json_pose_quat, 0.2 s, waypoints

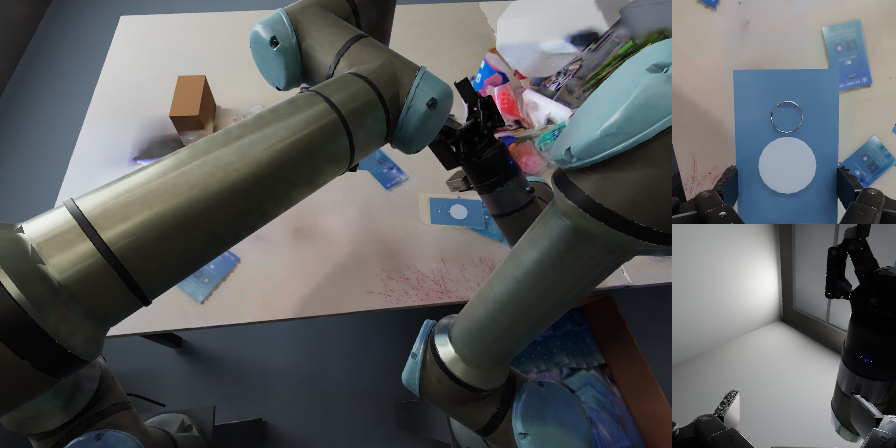R 475 -224 392, 69 52 50, -62 78 5, 88. L 481 -84 256, 0 0 -100, 98 -18 0, 79. Camera 54 1 760, 47 -7 -88, -10 -99 2
{"right": {"position": [0.475, -0.224, 0.392], "rotation": [0.813, -0.145, 0.478, 0.299], "gripper": 0.088}, "left": {"position": [0.481, -0.084, 0.256], "rotation": [0.001, -0.770, -0.639, 0.001], "gripper": 0.079}}

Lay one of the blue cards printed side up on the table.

{"right": {"position": [0.482, -0.156, 0.391], "rotation": [0.830, -0.138, 0.451, 0.297]}, "left": {"position": [0.498, -0.034, 0.329], "rotation": [0.001, -0.827, -0.562, 0.001]}}
